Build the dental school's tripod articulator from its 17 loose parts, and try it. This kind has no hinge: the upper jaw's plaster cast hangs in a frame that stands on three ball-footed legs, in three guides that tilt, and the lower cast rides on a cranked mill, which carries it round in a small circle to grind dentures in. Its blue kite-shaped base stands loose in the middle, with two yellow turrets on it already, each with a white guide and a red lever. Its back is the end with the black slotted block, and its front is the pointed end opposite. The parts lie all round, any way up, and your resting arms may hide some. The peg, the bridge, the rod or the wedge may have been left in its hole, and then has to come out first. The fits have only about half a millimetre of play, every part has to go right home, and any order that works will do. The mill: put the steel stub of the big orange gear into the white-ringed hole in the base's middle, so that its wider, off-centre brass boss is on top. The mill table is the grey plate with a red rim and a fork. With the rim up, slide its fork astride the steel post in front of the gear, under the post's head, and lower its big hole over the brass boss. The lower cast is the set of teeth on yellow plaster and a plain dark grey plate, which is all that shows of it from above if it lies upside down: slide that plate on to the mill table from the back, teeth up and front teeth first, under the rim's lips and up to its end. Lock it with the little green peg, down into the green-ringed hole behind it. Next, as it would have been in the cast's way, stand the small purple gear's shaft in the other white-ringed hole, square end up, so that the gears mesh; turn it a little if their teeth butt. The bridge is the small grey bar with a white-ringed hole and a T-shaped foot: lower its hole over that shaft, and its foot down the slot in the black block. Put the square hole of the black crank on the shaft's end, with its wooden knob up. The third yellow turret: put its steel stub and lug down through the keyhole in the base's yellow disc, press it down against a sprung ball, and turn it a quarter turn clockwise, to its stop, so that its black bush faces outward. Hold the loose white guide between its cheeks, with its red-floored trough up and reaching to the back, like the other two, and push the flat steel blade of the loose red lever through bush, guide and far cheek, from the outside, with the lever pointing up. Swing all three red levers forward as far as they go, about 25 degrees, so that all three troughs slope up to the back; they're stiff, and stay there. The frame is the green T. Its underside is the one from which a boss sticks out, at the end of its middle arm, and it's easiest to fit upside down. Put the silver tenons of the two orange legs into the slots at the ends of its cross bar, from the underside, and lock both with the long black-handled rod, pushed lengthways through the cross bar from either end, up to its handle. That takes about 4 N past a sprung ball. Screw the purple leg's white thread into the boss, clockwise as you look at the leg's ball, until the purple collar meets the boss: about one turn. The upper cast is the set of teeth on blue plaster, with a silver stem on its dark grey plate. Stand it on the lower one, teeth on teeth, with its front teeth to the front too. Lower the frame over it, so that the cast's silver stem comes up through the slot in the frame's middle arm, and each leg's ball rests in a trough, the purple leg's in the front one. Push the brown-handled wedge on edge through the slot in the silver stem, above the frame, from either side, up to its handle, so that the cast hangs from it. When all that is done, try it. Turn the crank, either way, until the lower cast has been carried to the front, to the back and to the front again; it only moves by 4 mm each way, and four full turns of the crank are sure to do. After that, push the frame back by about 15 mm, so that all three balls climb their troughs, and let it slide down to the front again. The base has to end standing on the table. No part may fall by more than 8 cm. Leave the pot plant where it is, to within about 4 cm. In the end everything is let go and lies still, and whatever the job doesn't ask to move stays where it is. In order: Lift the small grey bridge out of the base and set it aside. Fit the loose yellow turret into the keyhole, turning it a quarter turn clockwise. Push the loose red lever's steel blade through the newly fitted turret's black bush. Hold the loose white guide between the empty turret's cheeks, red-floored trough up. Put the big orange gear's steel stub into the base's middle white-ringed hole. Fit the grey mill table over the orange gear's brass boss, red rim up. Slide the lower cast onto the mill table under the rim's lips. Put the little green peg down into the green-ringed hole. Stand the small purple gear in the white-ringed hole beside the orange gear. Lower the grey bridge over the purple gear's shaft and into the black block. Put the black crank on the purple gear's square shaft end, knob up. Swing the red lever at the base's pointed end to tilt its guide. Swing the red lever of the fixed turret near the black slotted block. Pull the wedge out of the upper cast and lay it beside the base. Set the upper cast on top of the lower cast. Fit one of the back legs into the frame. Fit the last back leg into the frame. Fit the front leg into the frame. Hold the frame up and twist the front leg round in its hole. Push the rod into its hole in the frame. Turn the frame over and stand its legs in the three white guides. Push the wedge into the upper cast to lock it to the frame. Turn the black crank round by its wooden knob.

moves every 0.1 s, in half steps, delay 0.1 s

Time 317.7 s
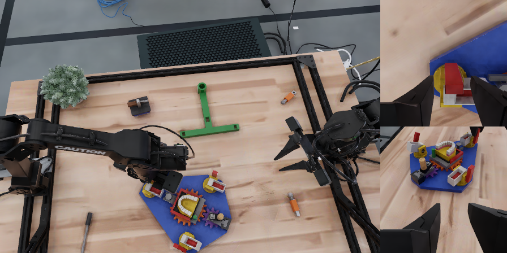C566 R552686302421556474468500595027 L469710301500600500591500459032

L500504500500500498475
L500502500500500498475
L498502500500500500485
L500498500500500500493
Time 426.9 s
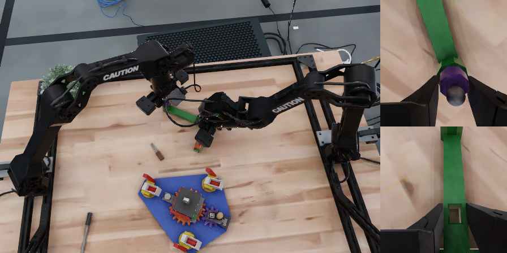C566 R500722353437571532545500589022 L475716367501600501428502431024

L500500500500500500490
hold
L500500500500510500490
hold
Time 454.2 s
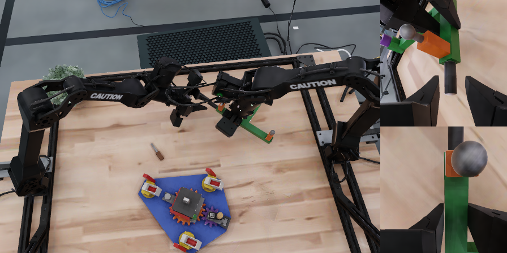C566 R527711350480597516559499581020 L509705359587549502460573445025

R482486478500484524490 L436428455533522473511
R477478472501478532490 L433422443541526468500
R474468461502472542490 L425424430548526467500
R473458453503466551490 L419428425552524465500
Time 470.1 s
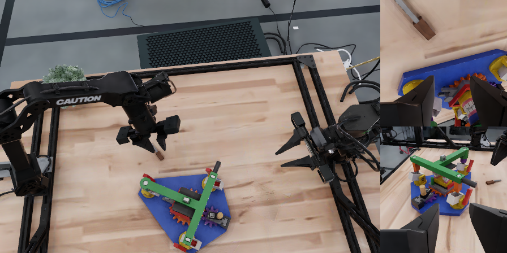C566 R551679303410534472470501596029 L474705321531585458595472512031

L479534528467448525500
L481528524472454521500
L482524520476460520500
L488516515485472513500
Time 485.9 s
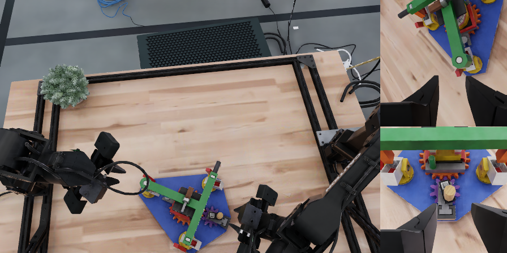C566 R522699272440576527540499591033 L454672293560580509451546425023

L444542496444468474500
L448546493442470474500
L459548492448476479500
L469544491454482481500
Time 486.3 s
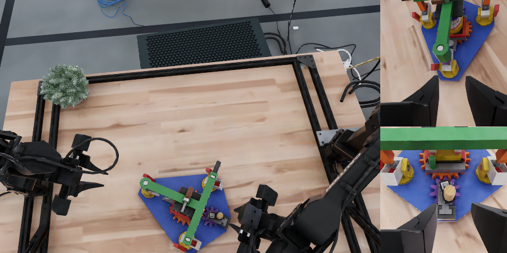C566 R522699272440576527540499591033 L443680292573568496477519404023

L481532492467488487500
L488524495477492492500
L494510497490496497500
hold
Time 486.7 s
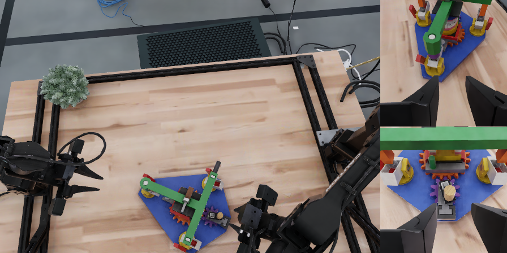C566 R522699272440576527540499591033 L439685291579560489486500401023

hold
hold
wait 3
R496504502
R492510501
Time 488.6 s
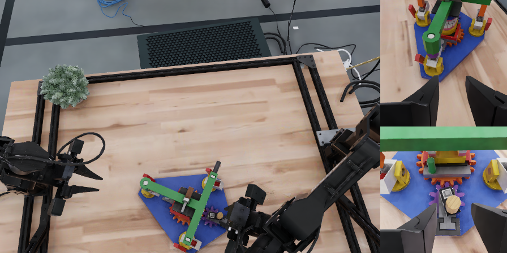C566 R516706274440575527541500591033 L439685291580559489486499401023

R498508502
R496508502
R496508502
R494508503
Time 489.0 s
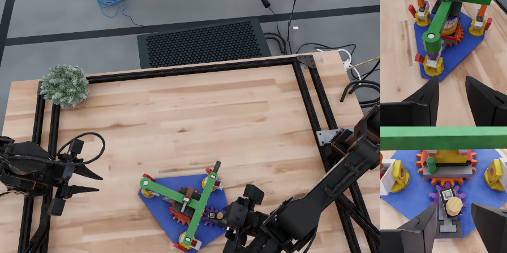C566 R515707274440575527541500591033 L439685291580559489486499401023

R496510504
R496510504500502500500
R496508502
R494508501
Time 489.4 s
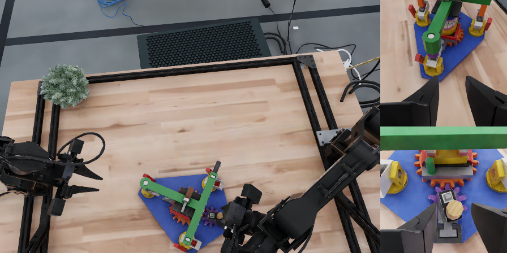C566 R514708274440575527541500591033 L439685291580559489486499401023

R496504502
R498502502500500500475
R500502500500500500475
R502500498500500500484
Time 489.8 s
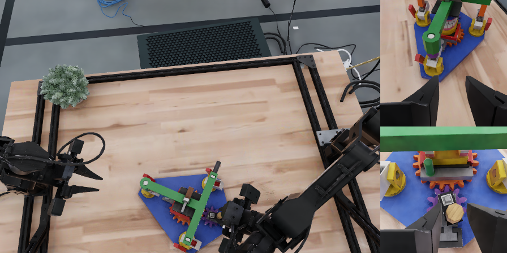C566 R514709275440575527542500591020 L439685291580559489486499401023

R502502500500498500493
R500502502500500500493
R500500500500500500493
hold
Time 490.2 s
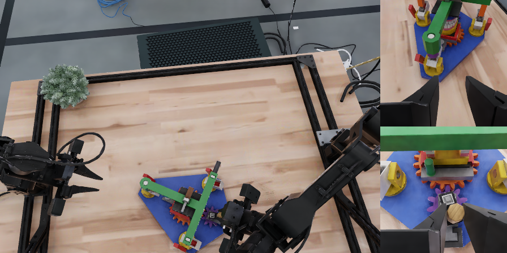C566 R514709275440575527541500591015 L439685291580559489486499401023

hold
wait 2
R501500508
R503500514
R497502526
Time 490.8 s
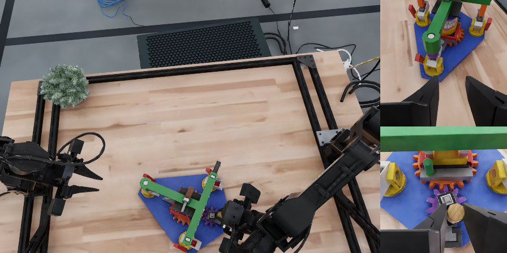C566 R514709276439575527541501591015 L439685291580559489486499401023

R491502529
R475500528
R466500521
R459498504
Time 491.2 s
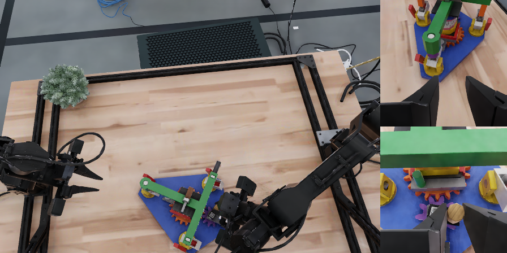C566 R511709280440575526541501591015 L439685291580559489486499401023

R459498490
R469496473
R478498462
R496498457
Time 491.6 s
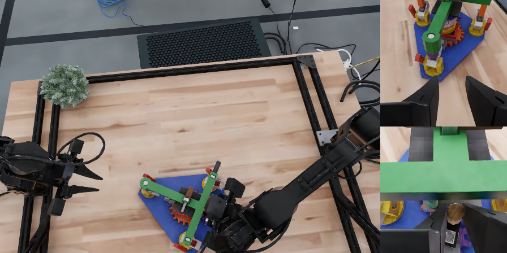C566 R504709278440575527541500591015 L439685291580559489486499401023

R510500457
R526502466
R537500476
R543504494
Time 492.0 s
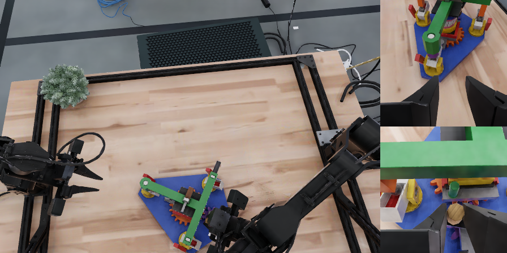C566 R506709271439575528541500591015 L439685291580559489486499401023

R544502506
R534502524
R525504535
R508502539
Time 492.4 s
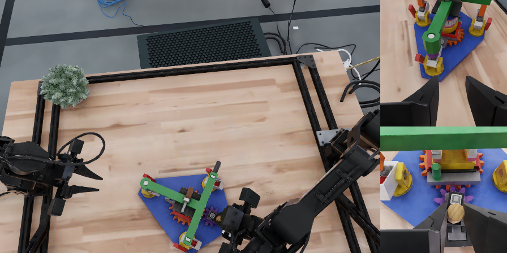C566 R513709273439574528542500591015 L439685291580559489486499401023

R496502544
R478500536
R467500527
R461500508
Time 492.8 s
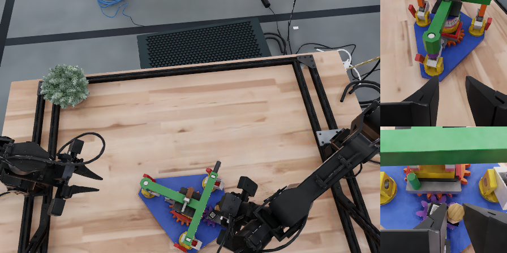C566 R511709280439575526541501591015 L439685291580559489486499401023

R458500496
R464498478
R471498467
R488498461
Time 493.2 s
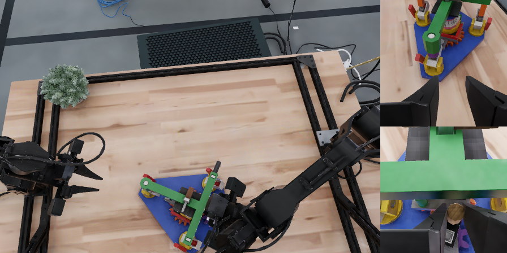C566 R504709278440575527541500591015 L439685291580559489486499401023

R502500456
R520500462
R531500469
R539502488
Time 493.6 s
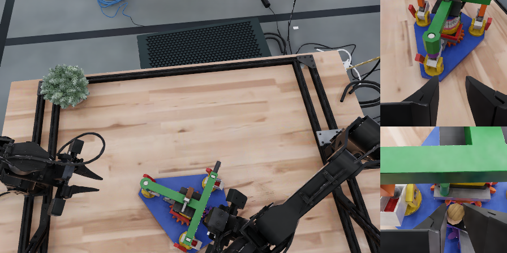C566 R505709271440575528541500591015 L439685291580559489486499401023

R544502500
R538502518
R531502529
R514502538
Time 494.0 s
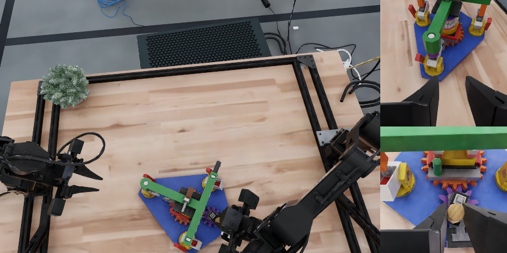C566 R513709272439575528542500591015 L439685291580559489486499401023

R502502542
R486502539
R472500533
R462500518
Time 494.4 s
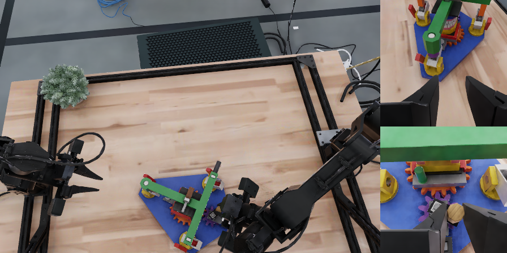C566 R512709279439575526541501591015 L439685291580559489486499401023

R457500504
R461500486
R467498471
R484498462
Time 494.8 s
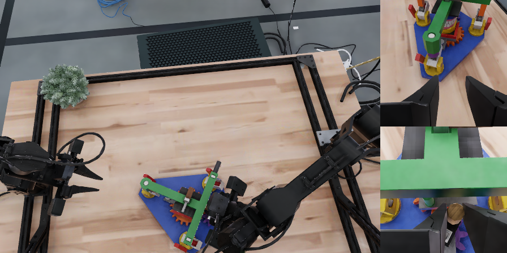C566 R505709279440575527541500591015 L439685291580559489486499401023

R496498457
R512500459
R526500464
R536502480
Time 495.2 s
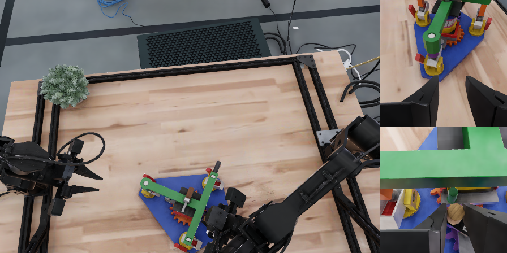C566 R505709272440575528541500591015 L439685291580559489486499401023

R543502492
R541502510
R536504522
R521502534
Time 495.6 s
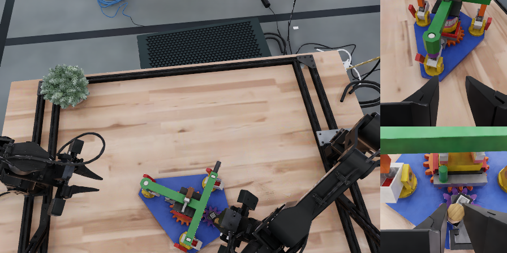C566 R512709272439575528542500591015 L439685291580559489486499401023

R508502543
R492500541
R478500538
R466500523
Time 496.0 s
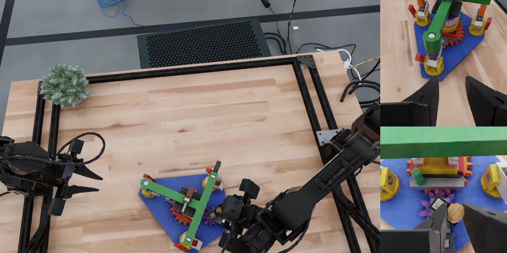C566 R513709279439575526541501591015 L439685291580559489486499401023

R459498510
R459498492
R464498478
R477498466
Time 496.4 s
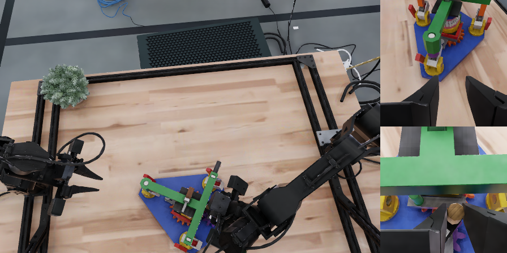C566 R505709280440575527541500591015 L439685291580559489486499401023

R488498459
R504498458
R520498462
R533502473
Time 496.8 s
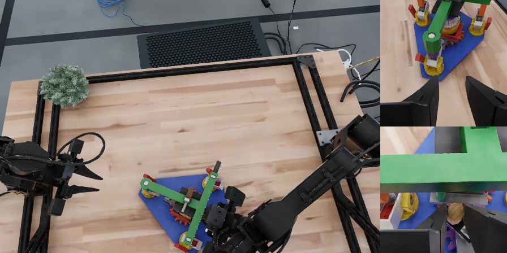C566 R504709272440575527541500591015 L439685291580559489486499401023

R540502484
R542502506
R540502518
R525502527
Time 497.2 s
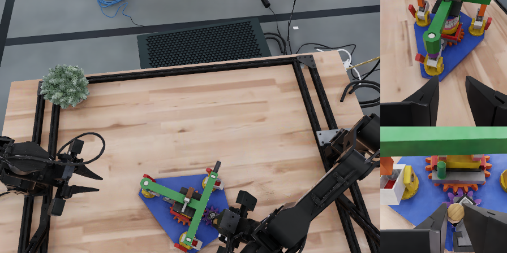C566 R512709271439575528541500591015 L439685291580559489486499401023

R513502531
R501502528
R496502522
R495500514
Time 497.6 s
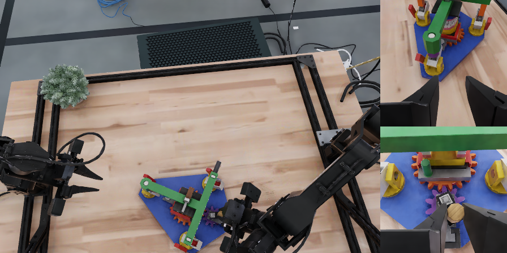C566 R514709276439575527541501591015 L439685291580559489486499401023

R495500510
R497502506
hold
hold
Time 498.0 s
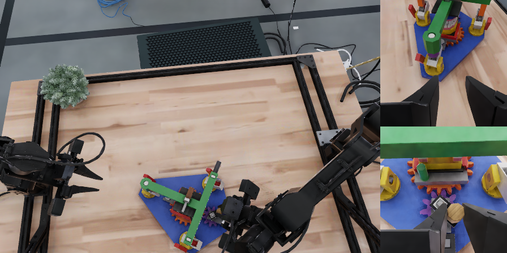C566 R513709278440575527541500591015 L439685291580559489486499401023

hold
R500500500500500500515
R500502500502500500515
R498502500500500500512
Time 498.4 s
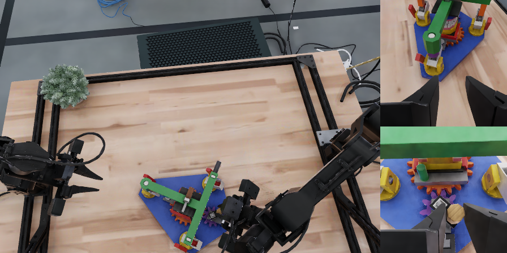C566 R513709278440575527541500591022 L439685291580559489486499401023

hold
hold
hold
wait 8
R504494498 L502500500494498499477
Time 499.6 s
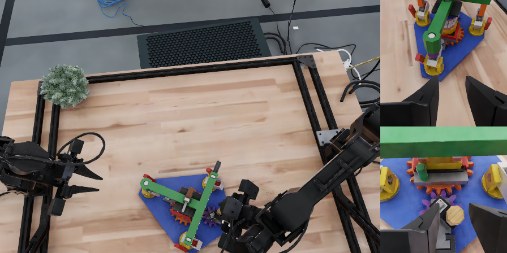C566 R513710278440575527541500591028 L439685291580559489486499401023

R508488497 L500502500488494501477
R517478496 L500506502476488504488
R525468494500498498500 L500508502467486507500
R535454510498492496500 L504508504455480510500
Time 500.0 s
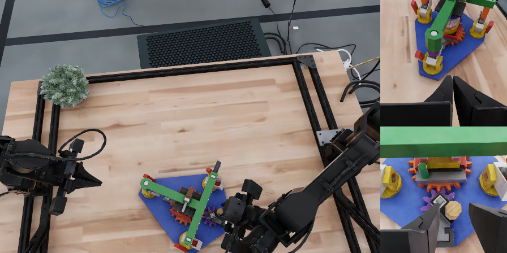C566 R515706277440575527541500591028 L439686291579559487493488401000

R540442526494488495500 L506506505447476509500
R549438549492478497500 L521510508441472508500
R556438564490470497500 L537514508437472510500
R569448575492460503500 L557522512435472509500
